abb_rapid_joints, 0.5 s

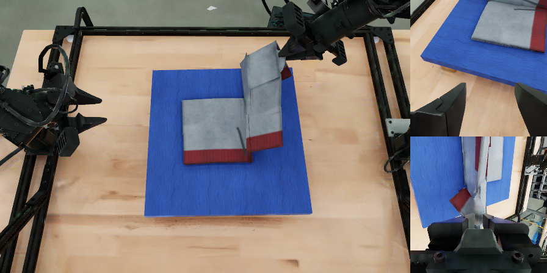R joints -30 78 67 -42 -21 65, 124 -127 226, -3 65 -76, -2 76 65, 10. L joints -30 38 41 -56 -38 -38, -2 256 208, 29 -71 -64, -94 -35 -3, 39. Camera -309 22 801, 39 2 -92, 2 -100 -2
T_ROB_R: MoveAbsJ [-29.9,77.6,66.5,-42.4,-21.2,65.0], vmax, fine, tool0;
T_ROB_R: g_MoveTo 10.1;
T_ROB_L: MoveAbsJ [-30.2,38.3,40.8,-55.8,-38.1,-37.9], vmax, fine, tool0;
T_ROB_L: g_MoveTo 39.1;

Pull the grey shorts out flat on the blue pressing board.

T_ROB_R: MoveAbsJ [-33.8,71.1,55.1,-35.4,-25.0,62.9], vmax, fine, tool0;
T_ROB_R: g_MoveTo 0.0;
T_ROB_L: g_MoveTo 39.5;
